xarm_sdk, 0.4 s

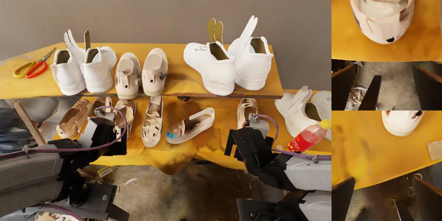R 227 -249 47, 79 -18 -59, -20 -98 2, 87. L 195 262 49, 70 6 -71, 8 -100 -1, 87. Camera -80 -5 609, 65 10 -76, 11 -99 -4
right.set_servo_cartesian([226.9, -249.0, 46.8, 177.6, -53.7, -9.7])
right.set_gripper_position(850)
left.set_servo_cartesian([194.6, 262.4, 49.1, -179.3, -44.6, 3.8])
left.set_gripper_position(850)

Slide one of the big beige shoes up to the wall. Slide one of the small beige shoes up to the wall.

right.set_servo_cartesian([252.2, -278.2, 36.2, 177.0, -54.5, -9.4])
left.set_servo_cartesian([238.9, 266.0, 47.5, -180.5, -50.0, 8.2])
